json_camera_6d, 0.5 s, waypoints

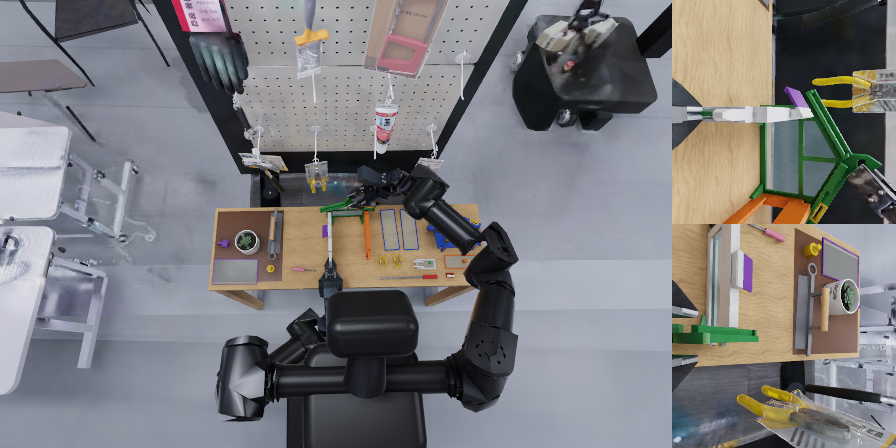R 58 -78 1219, -70 26 66, -4 -94 33, 29. L -20 137 1284, -2 -84 55, 100 -3 0, 0. Camera 1354, 0 -32 -95
{"right": {"position": [0.058, -0.078, 1.219], "rotation": [-0.713, -0.200, -0.673, -0.043, -0.944, 0.327], "gripper": 0.029}, "left": {"position": [-0.020, 0.137, 1.284], "rotation": [-0.019, -0.547, -0.837, 1.000, -0.029, -0.003], "gripper": 0.000}}

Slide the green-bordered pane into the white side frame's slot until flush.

{"right": {"position": [0.108, -0.081, 1.191], "rotation": [-0.742, -0.191, -0.642, -0.046, -0.942, 0.333], "gripper": 0.036}, "left": {"position": [-0.019, 0.151, 1.273], "rotation": [-0.019, -0.548, -0.836, 1.000, -0.030, -0.003], "gripper": 0.000}}
